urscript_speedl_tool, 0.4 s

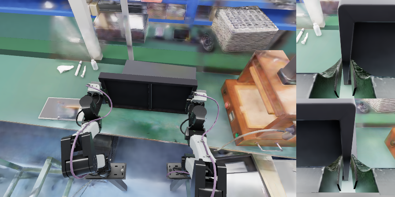R 224 749 516, 12 2 99, 99 0 -12, 17. L -260 747 569, 12 3 99, 99 0 -12, 17. Camera 945, -1 83 56, 100 2 0

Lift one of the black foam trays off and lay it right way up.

speedl(in_tool([-0.002, 0.003, 0.000, -0.02, 0.00, 0.00]), a=5) # right
rq_move(255) # right
speedl(in_tool([0.000, 0.002, -0.001, 0.00, 0.00, 0.00]), a=5) # left
rq_move(255) # left
